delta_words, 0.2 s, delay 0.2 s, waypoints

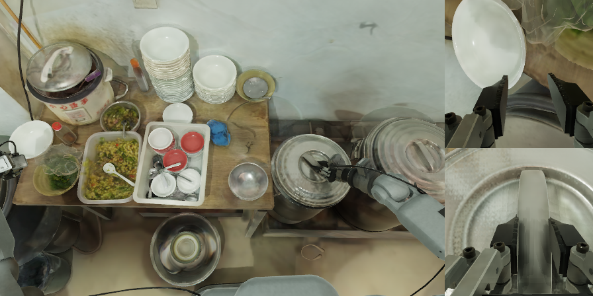R 360 1045 412, -46 71 53, 75 0 66, 26. L -716 947 387, -21 84 50, 33 54 -77, 34. Camera 1095, 0 91 42, 100 0 0

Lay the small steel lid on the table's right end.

R up 14 tipaway 0 close 26 L right 2 up 2 tipaway 0 open 1
